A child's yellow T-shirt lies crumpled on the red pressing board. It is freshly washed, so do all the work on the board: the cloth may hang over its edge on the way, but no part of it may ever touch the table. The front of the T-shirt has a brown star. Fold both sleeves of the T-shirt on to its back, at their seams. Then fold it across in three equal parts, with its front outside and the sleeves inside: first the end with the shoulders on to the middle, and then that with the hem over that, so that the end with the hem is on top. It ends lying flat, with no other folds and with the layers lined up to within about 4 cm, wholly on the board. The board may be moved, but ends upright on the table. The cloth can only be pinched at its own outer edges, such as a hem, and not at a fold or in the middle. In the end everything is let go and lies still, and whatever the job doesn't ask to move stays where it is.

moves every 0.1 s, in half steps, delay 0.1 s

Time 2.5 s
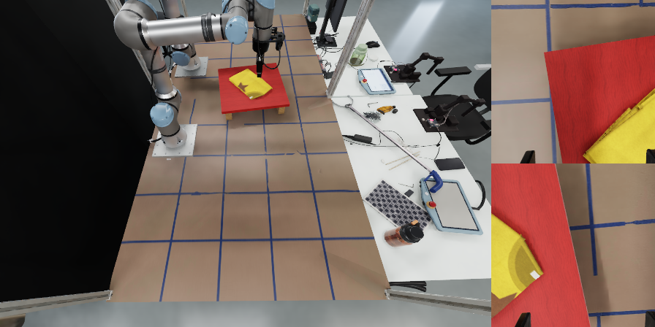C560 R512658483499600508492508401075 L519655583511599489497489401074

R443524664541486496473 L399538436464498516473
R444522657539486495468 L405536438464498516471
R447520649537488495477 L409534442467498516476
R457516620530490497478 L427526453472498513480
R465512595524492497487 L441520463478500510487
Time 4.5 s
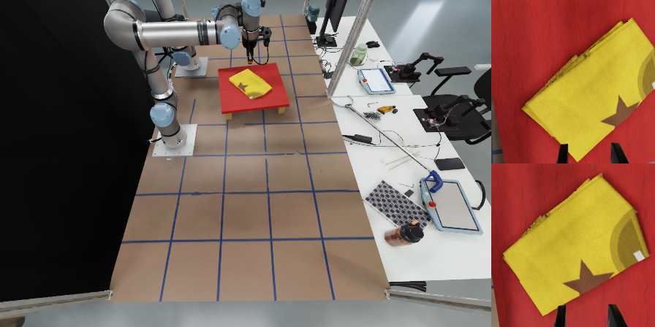C560 R502663514499594533503533406034 L501663571500594466503466406034

R580606510473434489500 L592528494507438519500
R598630513467420486500 L613536494508424524500
R611646514464410483500 L626540492508416526500
R617656517461406484500 L633542493510410528500
R608660514464412483500 L623540492508416526500
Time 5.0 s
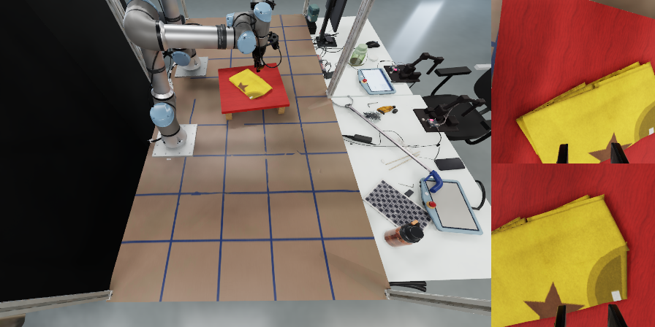C560 R513679515496598519536519409034 L515667570501595470536471411034

R598660513467422486500 L612536493508424524500
R574646510475440489500 L583528494505442518500
R556634507481456491500 L561522495505458512500
R534606504488472495500 L538514497503474508500
R517586502493484499500 L524508497502486504500
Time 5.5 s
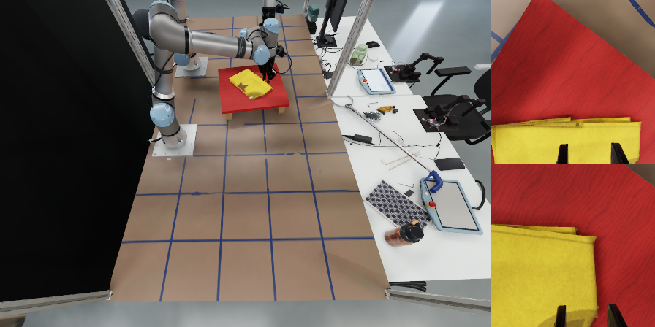C560 R527701517499600503568502427034 L529671570500596473568480429034

R508556500496492499500 L513504498501494501500
R503536500 L507502498
R503520500 L504502498
R500512500 L504502498
R500508500
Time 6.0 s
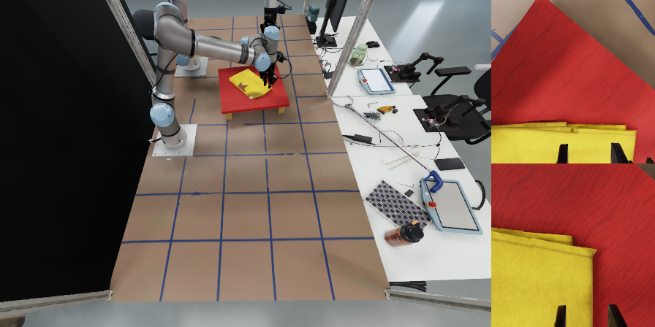C560 R528710517500600500572500430034 L532672570501597474571481432034

R500506500
hold
hold
hold
hold
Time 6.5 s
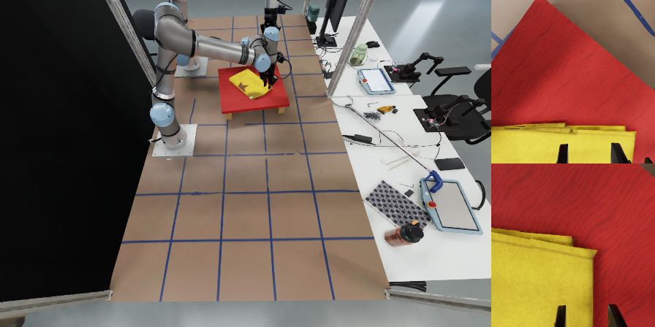C560 R528710517500600500572500430034 L532672569501597474571481432034

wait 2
R501506499
R501514499
R503526497
R504536496
R504534496
R504530496
R503520497
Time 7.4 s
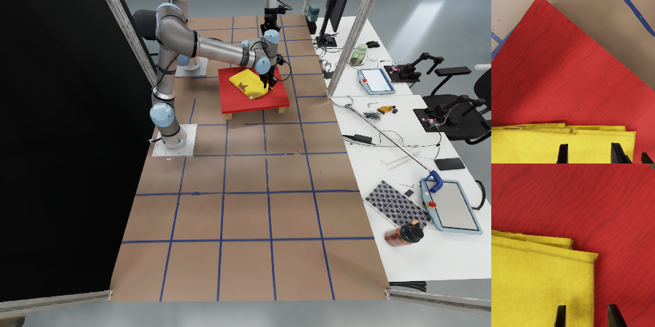C560 R529715517500600500572500431034 L532672569501597474571481432034

R501514496
R500508497
R500504497
hold
hold
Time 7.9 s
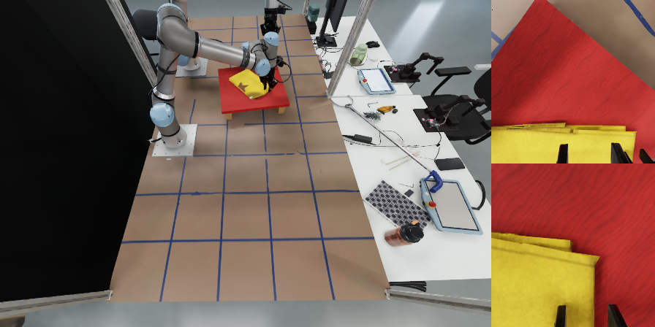C560 R529716517500600500572500431034 L532672569501597474571481432034

R501502499
R501504499
R501506499
R500508500
R500508500
R500508500
R500508500
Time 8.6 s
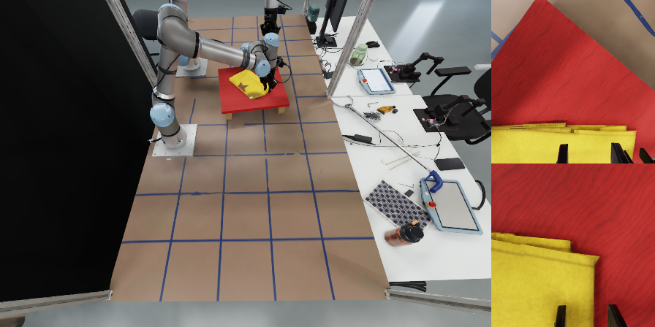C560 R529717516500600500572500430034 L532672569501597474571481432034

R500500500
hold
hold
hold
R500494500
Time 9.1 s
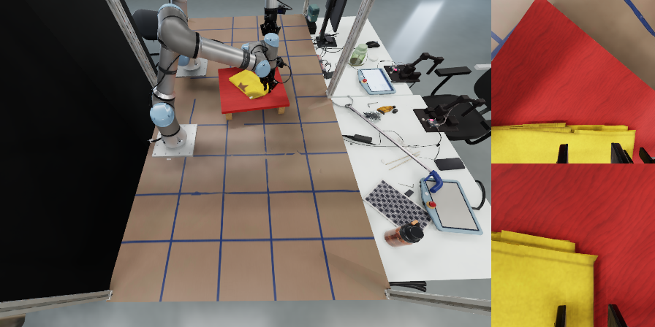C560 R529717516500600500572500430034 L532672569501597474571481432034

R501490501
R501490501500500500466
R501490501500500500466
R501492501501500499466
R501492501
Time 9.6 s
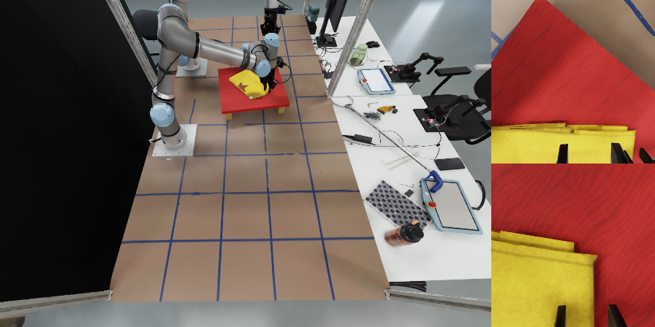C560 R529717516500600500572500430031 L532672569501597474571481432034

R501494501501500499473
R501494501500500500488
R500496500500500500489
R500496500500500500489
R500496500500500500489
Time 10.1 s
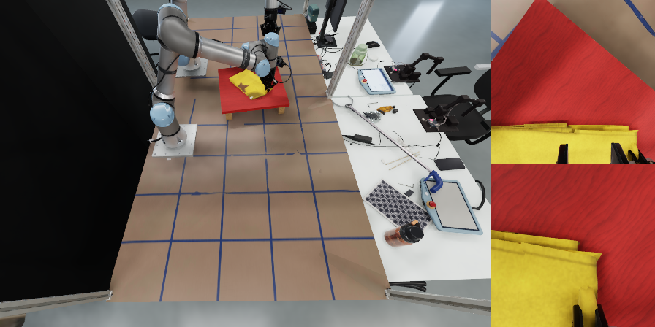C560 R529716516500600500572500430012 L532672569501597474571481432034

hold
hold
hold
hold
hold
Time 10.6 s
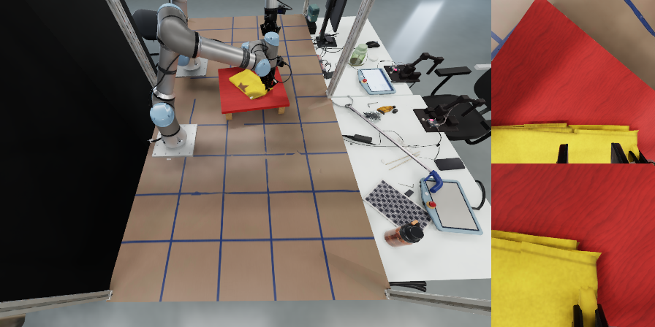C560 R529716516500600500572500430012 L532672569501597474571481432034

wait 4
R499494499501498499490
R499486499
R490466493505494491490
R482448487509492487490
R468426476516486479490
R456408468523482475490
R438402458528478469490 L498506490501498501500
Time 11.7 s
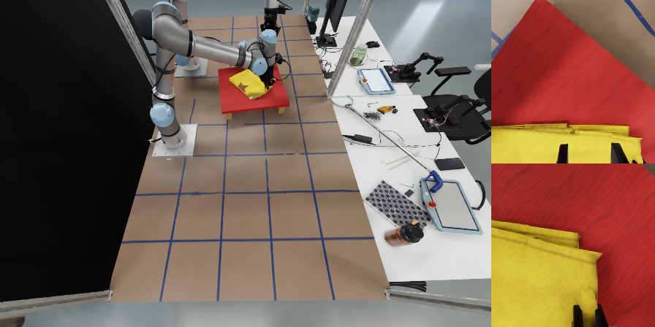C560 R527710515505600504574499433012 L532672569501597474571481432034

R425400451532474464490 L497512479
R411412444535474464490 L495526449507496501500
R399424439535472464490 L492540423511494502500
R396442439532474467490 L487558389517492502500
R398458443530478470490 L484572362521490503500
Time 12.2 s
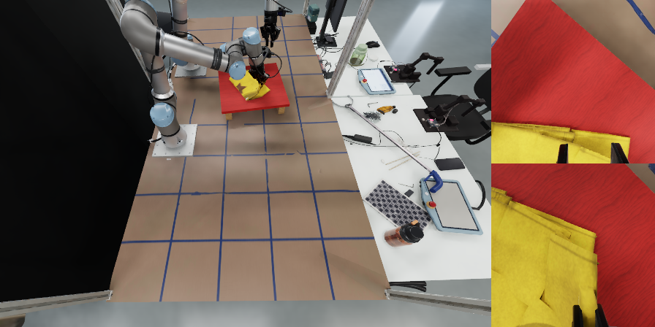C560 R516696508520595522582496442012 L531674565501597477572483433034

R415472453524482476490 L482582344526490502500
R433482464519486482490 L483586331526488502500
R456490477514492488490 L481588327527488500500
R472496486507494493490 L480592325527488500500
R485500492504498496490 L482598341524490500500
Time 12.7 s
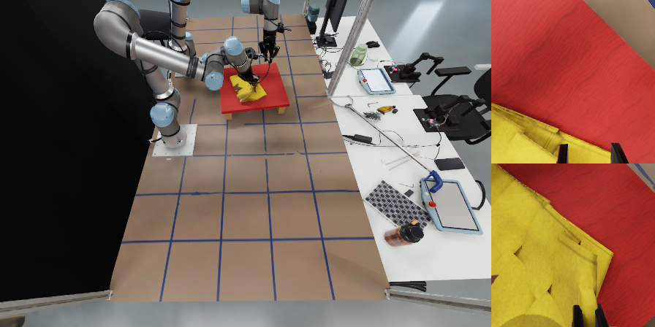C560 R504691501529589536586493449012 L529686542500599489576493436034

R493500496 L483602358523490502500
R496502499 L487604392517494502500
L490602421513494501500
L493586451507496501500
L496572472
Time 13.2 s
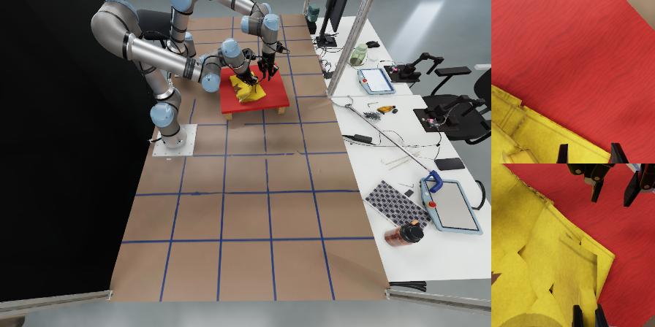C560 R503691500530588537586492450012 L527701523500600499579500439034

L496550486
L497534494
L497520497
L499512499
L499506499
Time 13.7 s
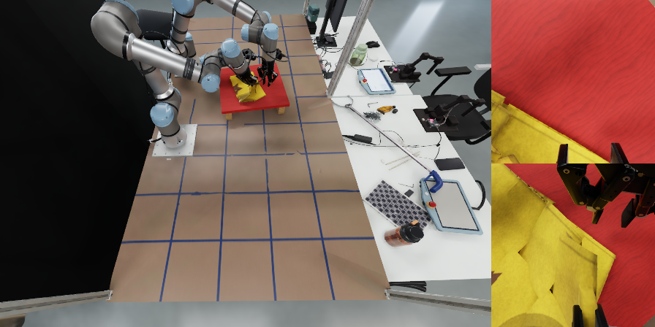C560 R503691500530588537586492450012 L527708520500600501580500439034

hold
hold
hold
hold
hold
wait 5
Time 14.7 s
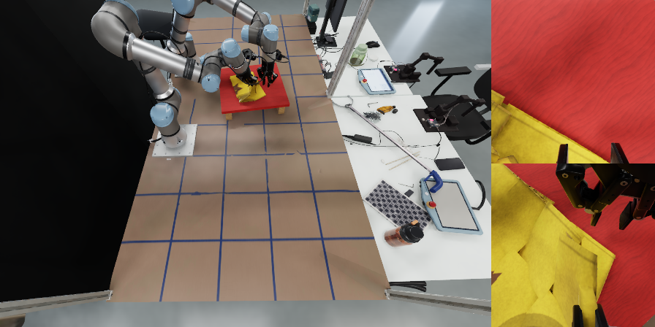C560 R503691500530588537586492450012 L526709520500600501579501439034

hold
L497500492497506503500
L492500485496512504500
L481502464488524511500
L473506446482534516500
L465510431480544522500
L461510421477550525500
L464510430480544522500
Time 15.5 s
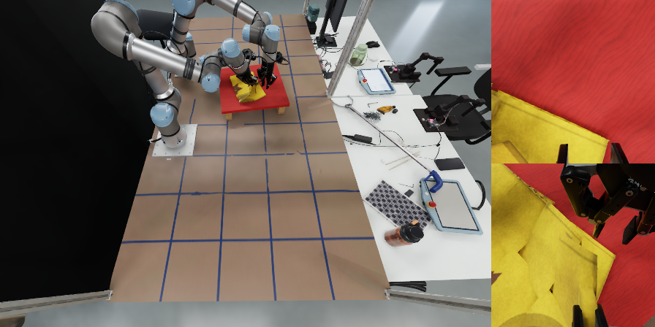C560 R503691500530588537586492450012 L523708513492600494569501428034

L467508441483538519500
L477508460488526513500
L485506475492516509500
L491506486496508504500
L495506493
